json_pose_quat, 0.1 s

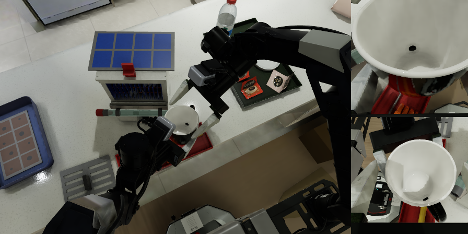R 351 -56 212, -20 88 -44, 98 16 -13, 98. L 339 -41 156, 37 -84 -39, -88 -45 13, 83. Camera 174 48 717, 34 -16 -93, -42 -91 0
{"right": {"position": [0.351, -0.056, 0.212], "rotation": [0.438, -0.576, -0.622, -0.297], "gripper": 0.098}, "left": {"position": [0.339, -0.041, 0.156], "rotation": [0.333, 0.731, -0.403, 0.439], "gripper": 0.083}}

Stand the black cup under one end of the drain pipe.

{"right": {"position": [0.352, -0.057, 0.209], "rotation": [0.435, -0.580, -0.623, -0.293], "gripper": 0.099}, "left": {"position": [0.340, -0.041, 0.164], "rotation": [0.335, 0.723, -0.402, 0.450], "gripper": 0.060}}
